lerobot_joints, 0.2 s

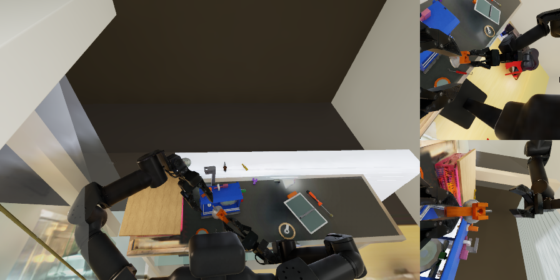R joints -72 -72 135 -120 -17 -47 -41, 316 -87 170, 66 75 10, 73 -67 16, 20. L joints -104 47 -86 -109 47 12 -81, 330 14 317, -39 -50 -77, -66 74 -15, 56. Camera -85 24 1179, 68 -4 -73, -3 -100 2
{"right_j1.pos": -72.2, "right_j2.pos": -71.6, "right_j3.pos": 134.5, "right_j4.pos": -119.7, "right_j5.pos": -17.5, "right_j6.pos": -46.8, "right_j7.pos": -40.8, "right_grip.pos": 19, "left_j1.pos": -104.4, "left_j2.pos": 47.0, "left_j3.pos": -85.8, "left_j4.pos": -109.4, "left_j5.pos": 47.4, "left_j6.pos": 11.8, "left_j7.pos": -80.8, "left_grip.pos": 54}

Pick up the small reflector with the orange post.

{"right_j1.pos": -67.5, "right_j2.pos": -66.3, "right_j3.pos": 129.8, "right_j4.pos": -117.7, "right_j5.pos": -13.9, "right_j6.pos": -47.1, "right_j7.pos": -46.2, "right_grip.pos": 0, "left_j1.pos": -95.0, "left_j2.pos": 46.2, "left_j3.pos": -86.3, "left_j4.pos": -103.9, "left_j5.pos": 49.5, "left_j6.pos": 5.4, "left_j7.pos": -75.2, "left_grip.pos": 54}
